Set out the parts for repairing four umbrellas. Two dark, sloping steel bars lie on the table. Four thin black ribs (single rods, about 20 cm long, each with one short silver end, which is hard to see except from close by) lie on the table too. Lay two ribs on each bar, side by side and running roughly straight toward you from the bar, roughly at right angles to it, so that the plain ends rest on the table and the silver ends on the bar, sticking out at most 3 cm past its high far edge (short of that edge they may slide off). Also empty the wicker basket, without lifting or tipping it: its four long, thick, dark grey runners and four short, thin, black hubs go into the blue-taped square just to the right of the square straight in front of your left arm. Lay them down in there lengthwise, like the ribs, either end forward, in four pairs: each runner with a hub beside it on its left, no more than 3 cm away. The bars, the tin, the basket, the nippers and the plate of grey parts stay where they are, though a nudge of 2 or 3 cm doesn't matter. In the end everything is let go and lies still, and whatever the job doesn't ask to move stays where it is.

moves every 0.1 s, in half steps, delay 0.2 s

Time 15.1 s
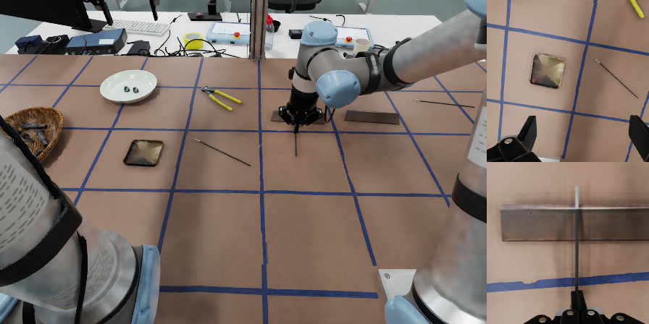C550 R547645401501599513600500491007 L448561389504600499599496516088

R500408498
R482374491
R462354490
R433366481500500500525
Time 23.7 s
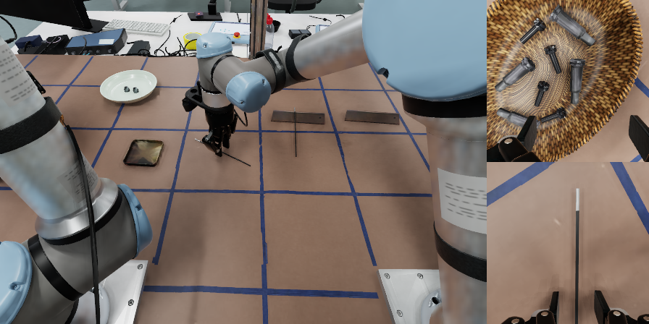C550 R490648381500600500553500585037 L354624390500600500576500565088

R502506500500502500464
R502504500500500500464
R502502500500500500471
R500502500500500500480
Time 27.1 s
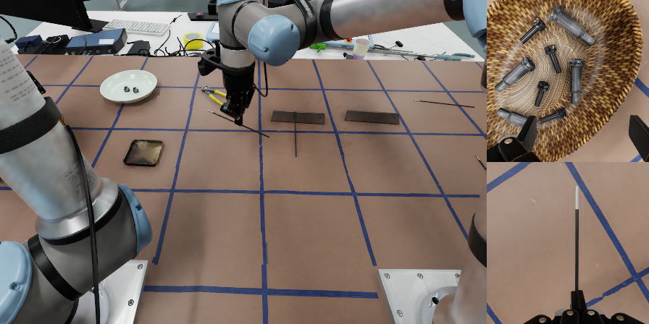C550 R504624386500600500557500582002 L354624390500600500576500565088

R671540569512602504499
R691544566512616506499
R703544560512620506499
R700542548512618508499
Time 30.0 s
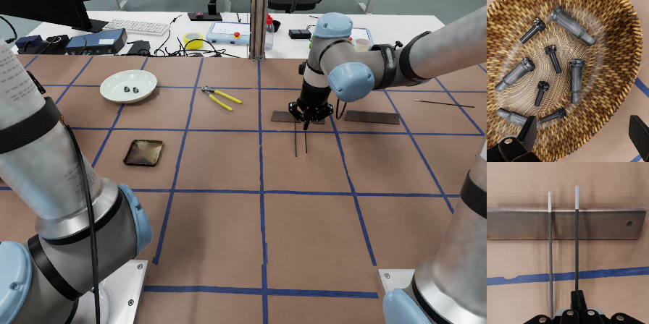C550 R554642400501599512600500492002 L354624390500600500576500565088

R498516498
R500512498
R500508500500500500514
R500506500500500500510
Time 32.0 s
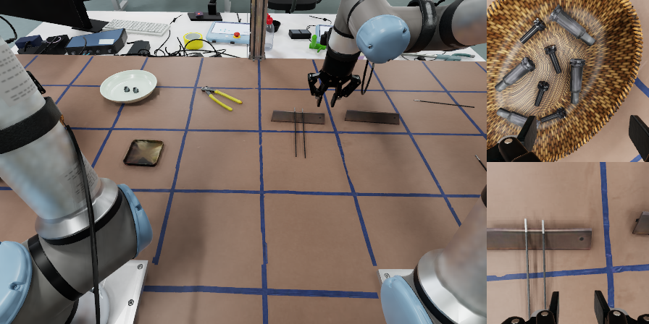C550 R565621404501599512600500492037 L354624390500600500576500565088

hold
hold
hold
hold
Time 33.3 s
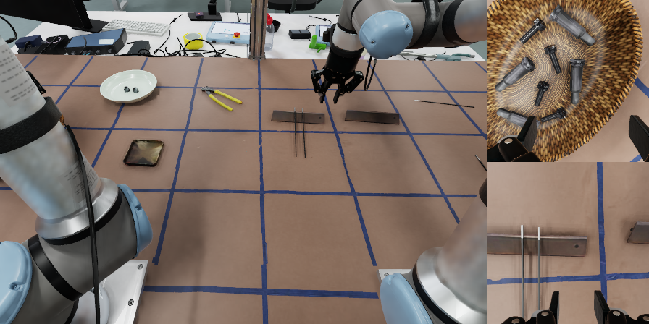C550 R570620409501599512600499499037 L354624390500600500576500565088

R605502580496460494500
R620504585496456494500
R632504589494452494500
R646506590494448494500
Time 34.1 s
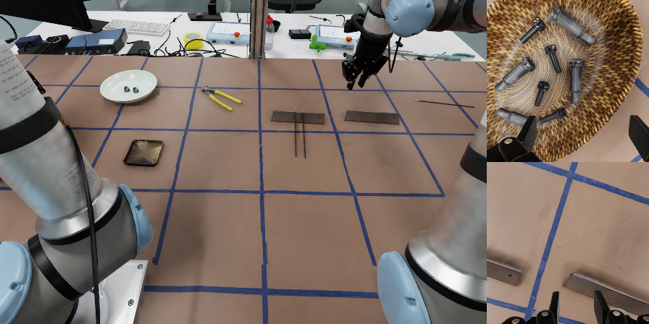C550 R598621428503600509594495534037 L354624390500600500576500565088

R697514572492438494500
R705516564492438496500
R708516554492438496500
R712518546492438498500
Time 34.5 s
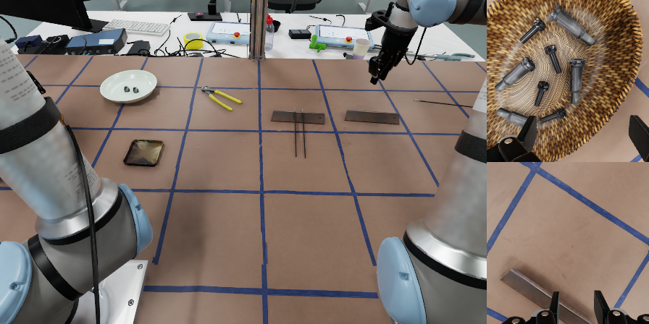C550 R620622437503600507582494556037 L354624390500600500576500565088

R712520536492440498500
R709520526494440498500
R705522518494442500500
R698522508494444500500
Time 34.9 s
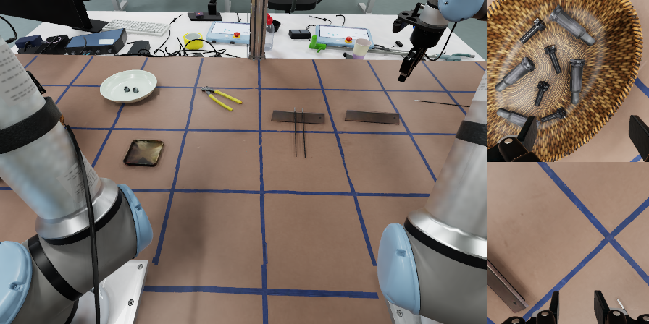C550 R645624443503600504565495576037 L354624390500600500576500565088

R690522500494446500500
R680522495494450502500
R668520489494454502500
R653520484496458502500
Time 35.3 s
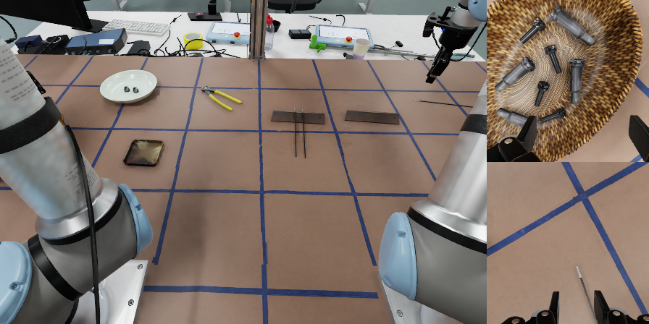C550 R669626444502600502546497589037 L354624390500600500576500565088

R637518482496462502500
R619516481496466502500
R601514482498472502500
R581512483498478502500
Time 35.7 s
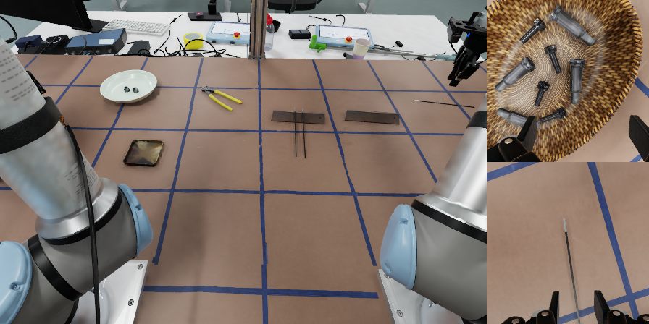C550 R687628443501600501530499595037 L354624390500600500576500565088

R560510488498484502500
R538508490498490502500
R522506493498494500500
R512504496
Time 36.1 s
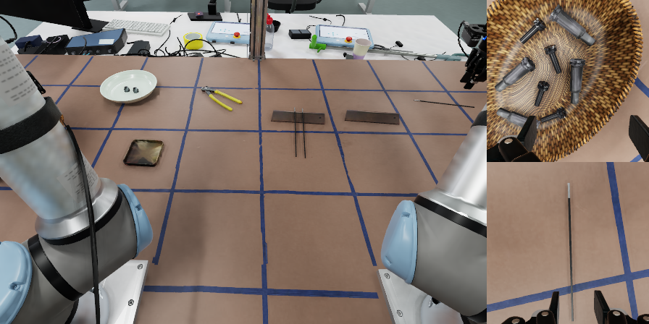C550 R696629441500600500521500598037 L354624390500600500576500565088

R506504498
R504502498
R504502498
hold
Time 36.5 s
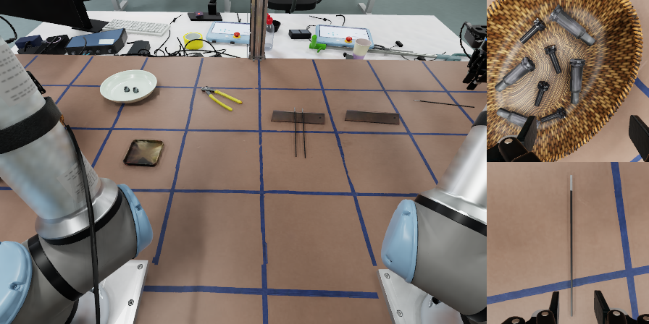C550 R697630441500600500520500598037 L354624390500600500576500565088

hold
hold
hold
hold
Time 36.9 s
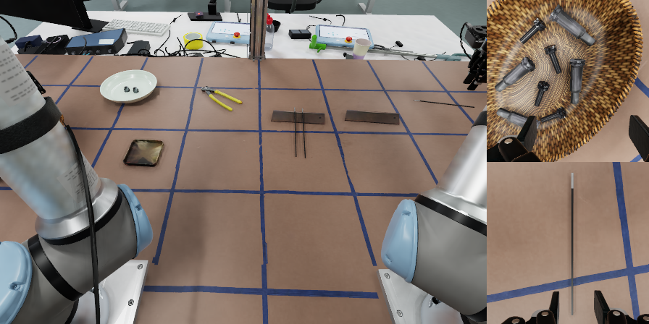C550 R697630441500600499520500598037 L354624390500600500576500565088

R492510500
R486520503
R482532503
R476540503
R474544503
R476540503
R476540503
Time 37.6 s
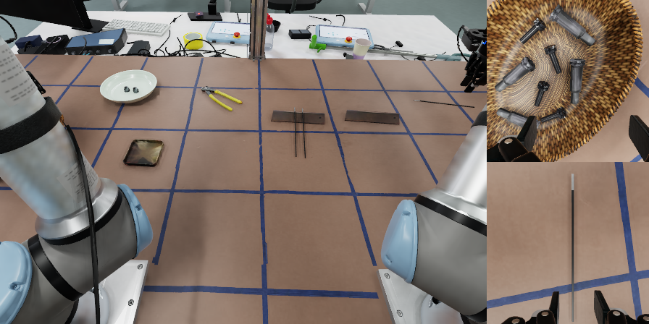C550 R696633441500600500520500598037 L354624390500600500576500565088

R476540503
R476542503
R474544503
R474546503
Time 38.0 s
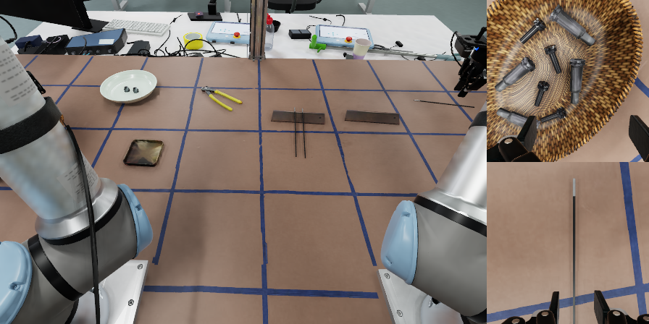C550 R693638441500600500520500598037 L354624390500600500576500565088

R476540503
R482542503
R488544502
R492538502
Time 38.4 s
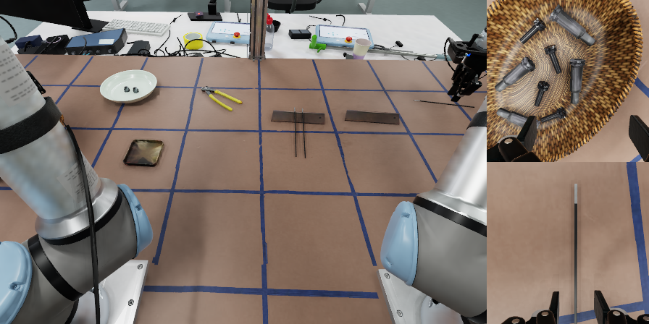C550 R691643441500600500520500598037 L354624390500600500576500565088

R494532500
R494522500
R496516500
R496510500500500500484
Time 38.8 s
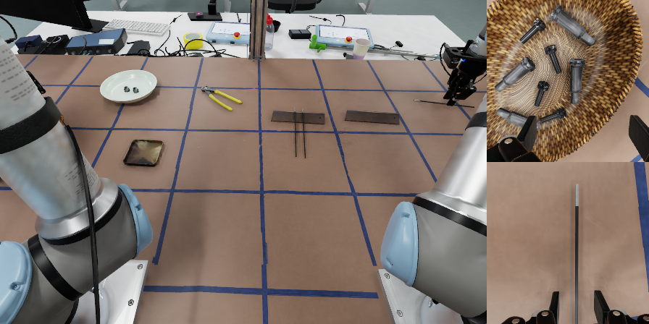C550 R690647441500600500520500598037 L354624390500600500576500565088

R496508500500500500484
R496506500500500500464
R496504500500500500464
R496502500500500500471
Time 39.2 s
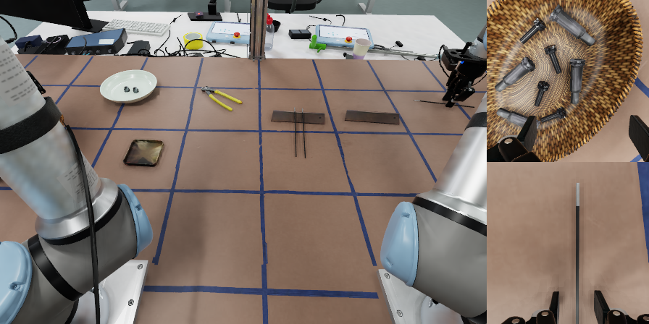C550 R690648441500600500520500598029 L354624390500600500576500565088

R498502500500500500480
R498500500500500500488
hold
R500452500
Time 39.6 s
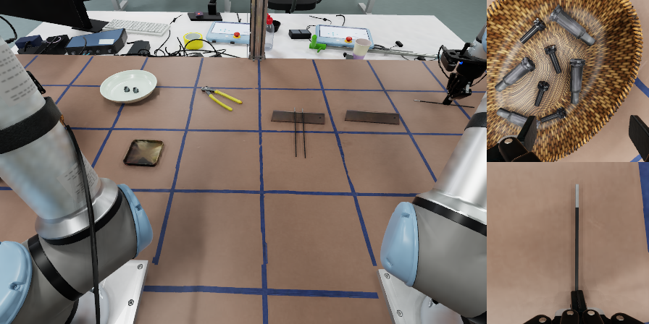C550 R690649441500600500520500598002 L354624390500600500576500565088

R500406500
R482372491
R467350485
R441362470
R422380459
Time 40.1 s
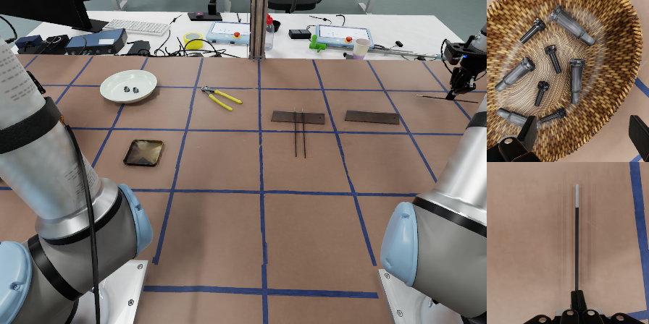C550 R688639441500600499520501598002 L354624390500600500576500565088

R432416463
R451446472
R471468483
R486482491
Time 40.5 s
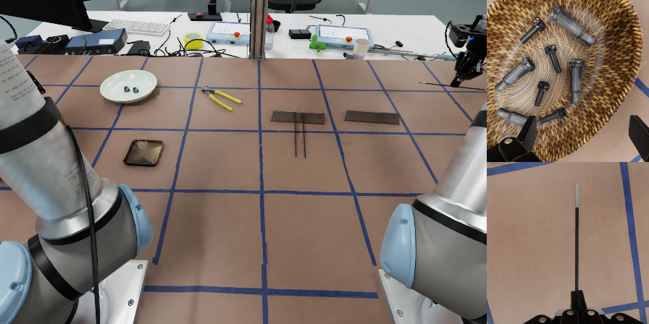C550 R680626437500600499520501598002 L354624390500600500576500565088

R494488496
R498492498
R502496500
hold
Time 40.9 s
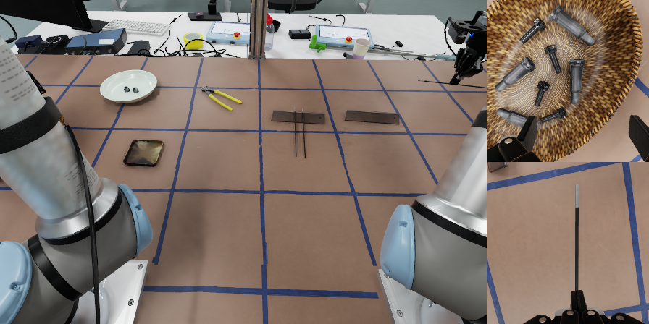C550 R678624436500600499520500598002 L354624390500600500576500565088

R504502502
R504502502
R504502502
R504502502
R502504502
hold
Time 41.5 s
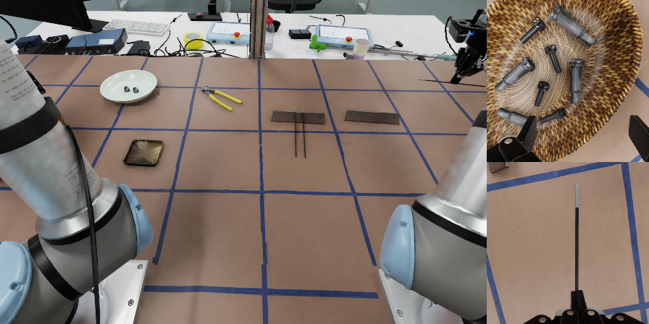C550 R678623436500600500520500598002 L354624390500600500576500565088

hold
hold
hold
hold
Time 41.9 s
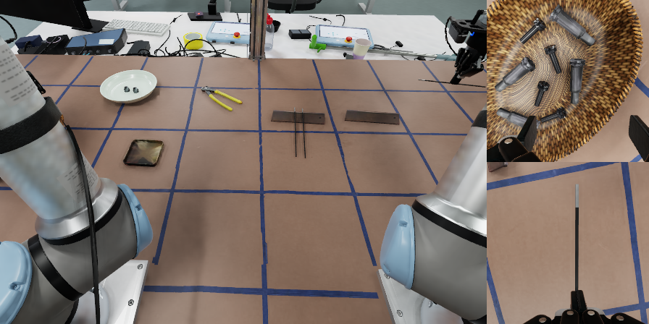C550 R679624436500600499520500598002 L354624390500600500576500565088

hold
R498498498
R492500498502504500499
R482502495502512500499
R470502493502520500499
R456504492504528500499
R441506488504536500499
R429508483504544500499
R419510479506550500499
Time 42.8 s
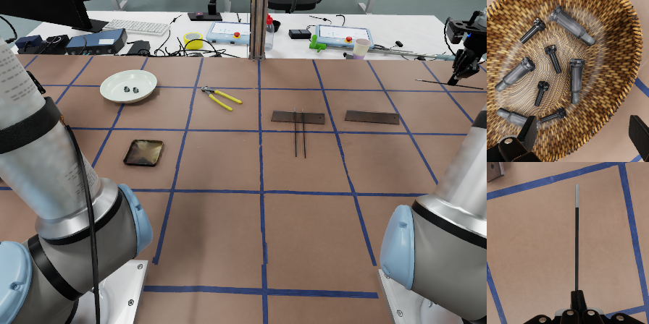C550 R675624435500600500529499596002 L354624390500600500576500565088

R409512474506556500499
R403512468506562500499
R394514462506566500499
R390516456508570502499
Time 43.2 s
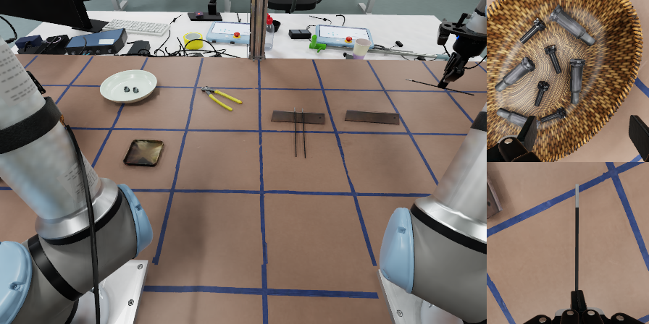C550 R665626432501600503549497587002 L354624390500600500576500565088

R386518451508574502499
R384518445508576504499
R381520439508576504499
R383520435508576504499
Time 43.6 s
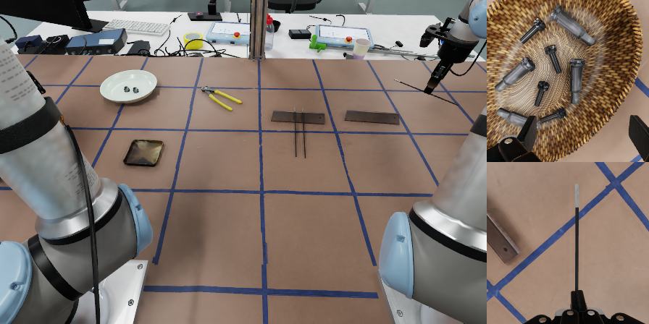C550 R650628426501600505575495566002 L354624390500600500576500565088

R385520431508576506499
R387520428508574506499
R393520428506572506499
R397518428506568506499
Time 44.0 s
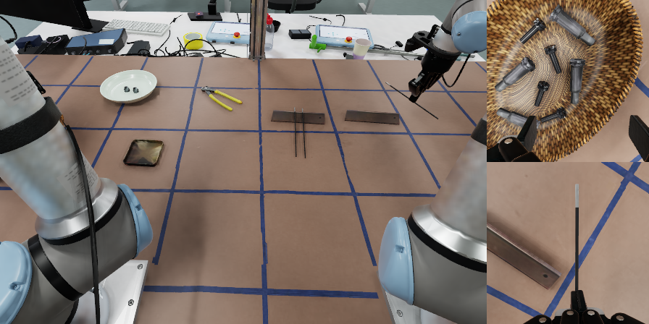C550 R638631419502600508590495542002 L354624390500600500576500565088

R405518430506564506499
R413518431506560506499
R421516435506554506499
R432514441504548506499
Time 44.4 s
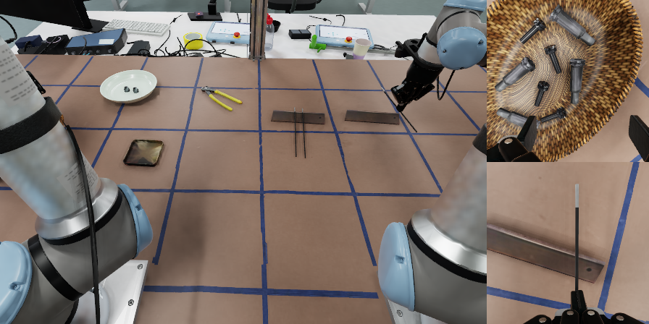C550 R626633411502599510599497515002 L354624390500600500576500565088

R442512450504540506499
R454508460504532506499
R467506471502524504499
R479504481502516502499
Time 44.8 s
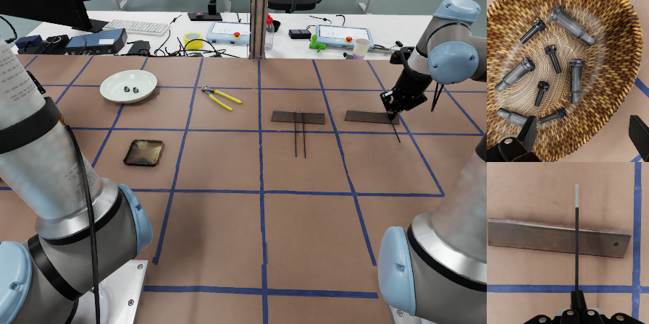C550 R618635404502599511600499496002 L354624390500600500576500565088

R488502488500508502499
R494500494
R496500496
hold
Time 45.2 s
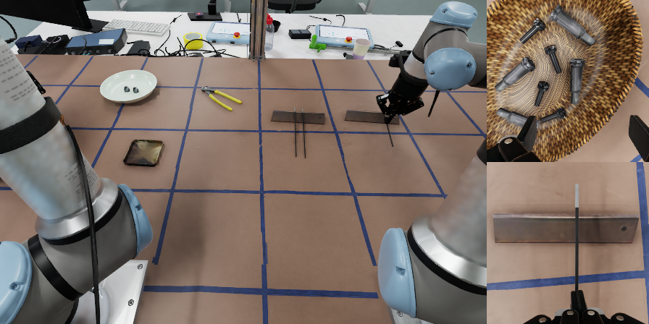C550 R616635402501599512599500490002 L354624390500600500576500565088

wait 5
R500512500
R500524498
R500534498
R500544496
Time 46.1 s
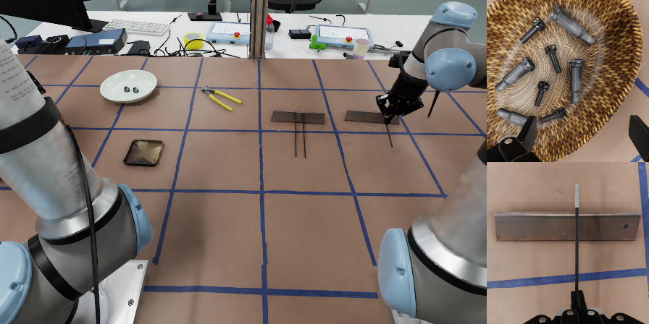C550 R615636401501599512599500489002 L354624390500600500576500565088

R500548496
R500550496
R502540498
R502530498
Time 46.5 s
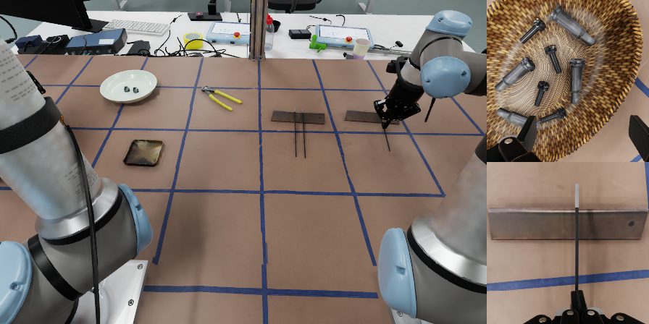C550 R615641401501599512599500489002 L354624390500600500576500565088

R502522500
R502516500
R502512500
R502508500500500498514
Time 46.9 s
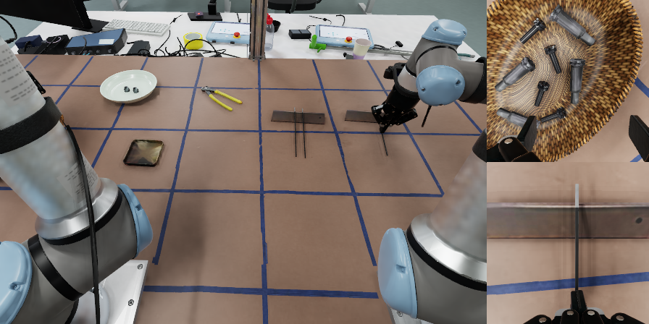C550 R615644400501599512599500490002 L354624390500600500576500565088

R502506500500500498510
R502504500500500498510
R502504500500500500510
R502456500
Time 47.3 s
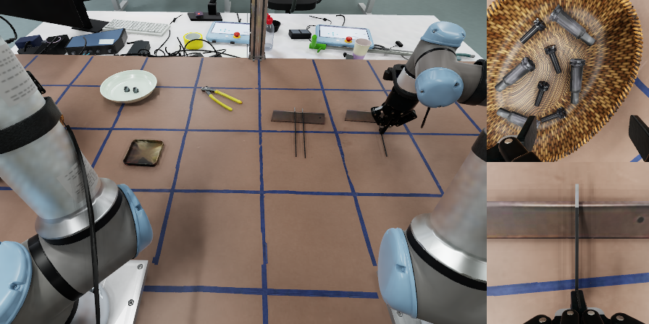C550 R615645400501599512599500490007 L354624390500600500576500565088

R500408500
R518374489
R533354481
R557366462502500500525
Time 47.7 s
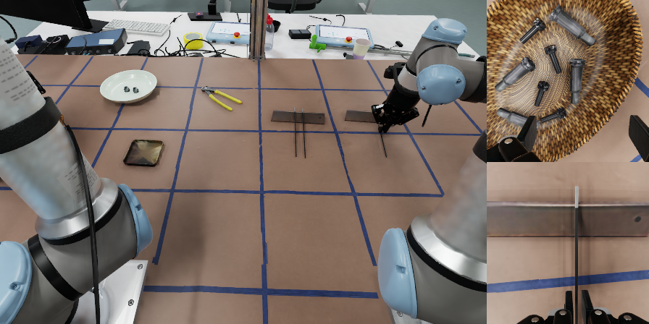C550 R615639400501599512599500490012 L354624390500600500576500565088

R576382447502500500525
R564416455502500500525
R547446466500500500525
R525472479500500500516
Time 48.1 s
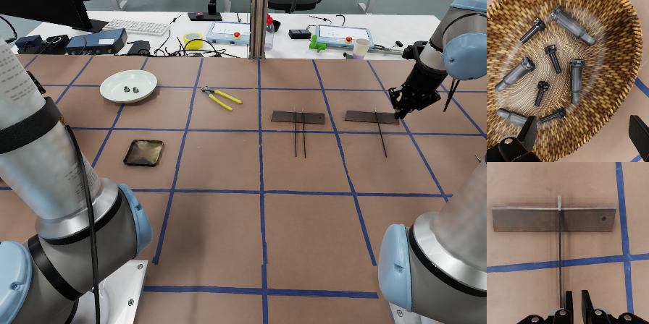C550 R622624396501599512599500490020 L354624390500600500576500565088

R514486489
R506492496
R504496498
hold
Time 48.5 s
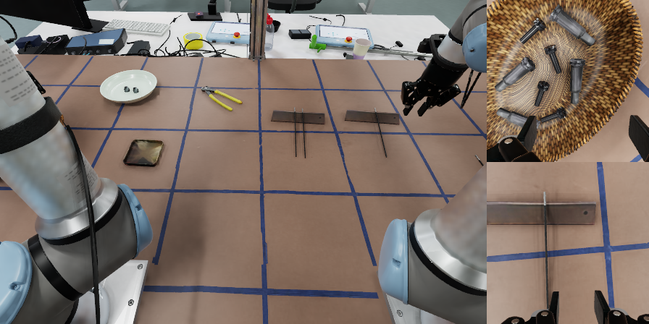C550 R625621393501599512599500490037 L354624390500600500576500565088

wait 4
R510502496
R541506480498500498500
R588512456496498498500
R637518424492496496500
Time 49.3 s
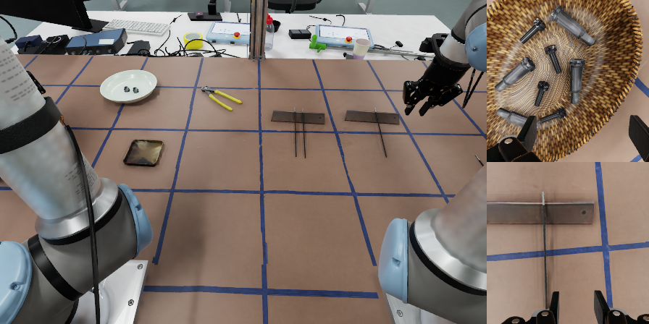C550 R626620393501599512599500490037 L354624390500600500576500565088

R680526389490494496500
R704532356486494499500
R663526379490494498500
R664528359488494500500
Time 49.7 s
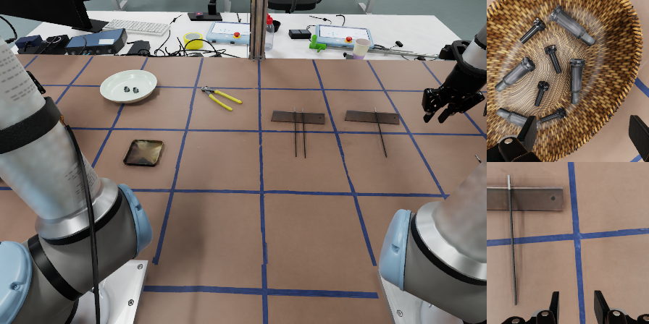C550 R644623383502600509600498491037 L354624390500600500576500565088

R658528344488494500500
R655530326488494502500
R641528322488494504500
R616526337490494504500
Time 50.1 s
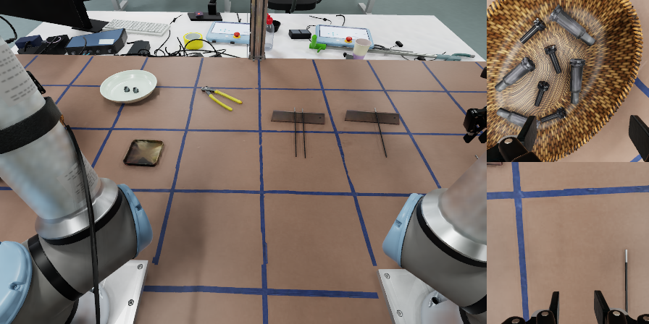C550 R664626366502600504600498494037 L354624390500600500576500565088

R583520373494496504500
R553514414496496502500
R528508449
R515504473
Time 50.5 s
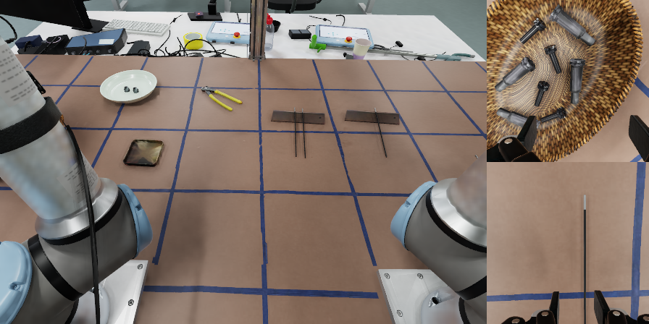C550 R677629348500600501600500496037 L354624390500600500576500565088

R508502488
R504500494
hold
hold
